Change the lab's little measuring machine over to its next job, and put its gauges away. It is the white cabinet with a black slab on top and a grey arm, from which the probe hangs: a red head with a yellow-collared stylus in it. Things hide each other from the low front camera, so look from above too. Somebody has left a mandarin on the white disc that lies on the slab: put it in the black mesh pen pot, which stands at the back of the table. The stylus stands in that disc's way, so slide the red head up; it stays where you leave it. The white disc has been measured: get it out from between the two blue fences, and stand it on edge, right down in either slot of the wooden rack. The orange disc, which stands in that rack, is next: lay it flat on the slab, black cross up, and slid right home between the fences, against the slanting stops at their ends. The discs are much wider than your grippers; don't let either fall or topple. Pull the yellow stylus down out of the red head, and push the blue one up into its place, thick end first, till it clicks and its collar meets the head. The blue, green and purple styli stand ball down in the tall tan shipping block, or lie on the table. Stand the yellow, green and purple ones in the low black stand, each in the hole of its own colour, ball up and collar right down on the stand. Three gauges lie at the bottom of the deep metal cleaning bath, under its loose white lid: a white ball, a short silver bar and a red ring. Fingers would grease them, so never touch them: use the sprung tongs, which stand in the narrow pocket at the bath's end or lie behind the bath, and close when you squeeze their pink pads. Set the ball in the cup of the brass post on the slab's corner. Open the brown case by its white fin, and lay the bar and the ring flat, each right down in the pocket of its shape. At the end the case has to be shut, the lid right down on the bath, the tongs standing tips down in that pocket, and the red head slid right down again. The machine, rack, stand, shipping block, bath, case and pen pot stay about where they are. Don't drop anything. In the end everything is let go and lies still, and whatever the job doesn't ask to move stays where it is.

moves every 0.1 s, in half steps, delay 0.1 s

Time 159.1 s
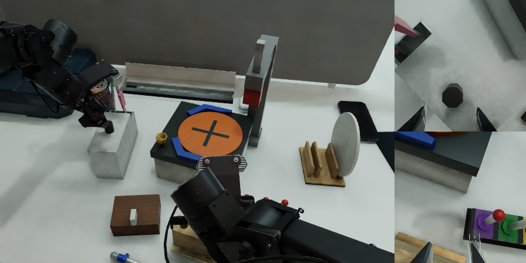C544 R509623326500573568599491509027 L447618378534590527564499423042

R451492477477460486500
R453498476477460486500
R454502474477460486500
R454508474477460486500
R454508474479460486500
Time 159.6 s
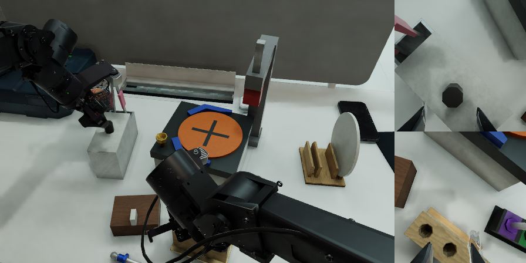C544 R498622323490583554591485539027 L447618378534590527564499423042

R456512473479460488500
R458516473477460488500
R458520473477460486500
R458524471477460486500
R458526471477460488500
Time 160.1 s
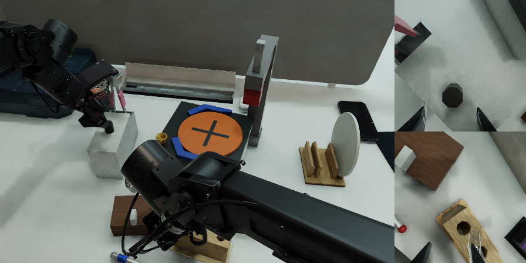C544 R488625319485592537574485566027 L447618378534590527564499423042

R460528473475460488500
R460530473475460488500
R460532471475460488500
R464532470477462488500
R471528473480468490500
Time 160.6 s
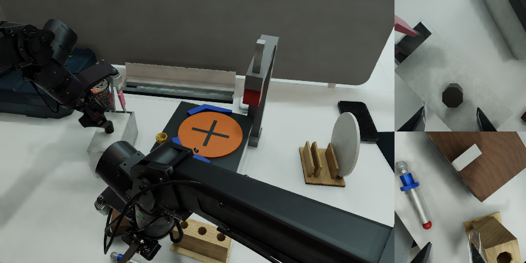C544 R479633316486597518550491586027 L447618378534590527564499423042

R477522476482474493500
R487512482487484496500
R488508482489486498500
R489508484489488498500
R487510482489486496500
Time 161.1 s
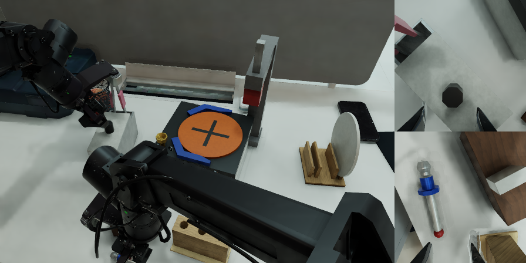C544 R475637314489599509538496592027 L447618378534590527564499423042

R488510482489488496500
R490510481489488498500
R490508481489488498500
R491506483489490498500
R493502485491494498500
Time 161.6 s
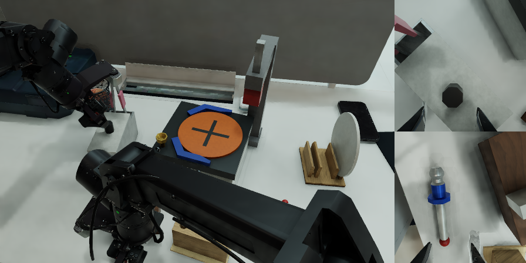C544 R472640313491599504531499595027 L447618378534590527564499423042

R497500486494496499500
R499498486494498501500
R502498487
R500498488
R500498490
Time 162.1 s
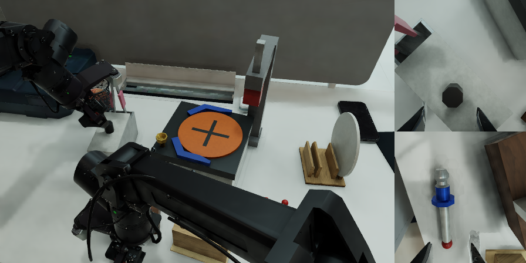C544 R472640313491600503530500595027 L447618378534590527564499423042

R500496490
R500496490
R500496490
R500496490
R500496490
R501496492
R501496494
R501496496
